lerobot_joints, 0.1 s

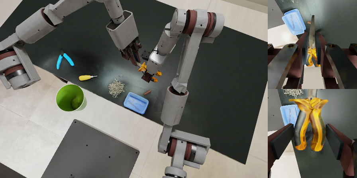R joints 160 -97 -100 -66 16 133 -61, 552 -150 240, 1 9 -100, 99 -14 0, 55. L joints -150 -113 128 -56 -43 102 -129, 569 -76 248, -11 -35 -93, 96 -29 -1, 11. Camera 310 -190 831, 25 12 -96, 42 -91 0
{"right_j1.pos": 159.7, "right_j2.pos": -96.6, "right_j3.pos": -99.6, "right_j4.pos": -66.3, "right_j5.pos": 15.9, "right_j6.pos": 133.4, "right_j7.pos": -61.3, "right_grip.pos": 70, "left_j1.pos": -150.4, "left_j2.pos": -113.3, "left_j3.pos": 127.8, "left_j4.pos": -56.3, "left_j5.pos": -43.5, "left_j6.pos": 102.5, "left_j7.pos": -128.6, "left_grip.pos": 14}

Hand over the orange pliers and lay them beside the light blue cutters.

{"right_j1.pos": 159.7, "right_j2.pos": -96.6, "right_j3.pos": -99.6, "right_j4.pos": -66.3, "right_j5.pos": 15.8, "right_j6.pos": 133.4, "right_j7.pos": -61.1, "right_grip.pos": 18, "left_j1.pos": -150.4, "left_j2.pos": -113.3, "left_j3.pos": 127.8, "left_j4.pos": -56.3, "left_j5.pos": -43.5, "left_j6.pos": 102.5, "left_j7.pos": -128.6, "left_grip.pos": 0}
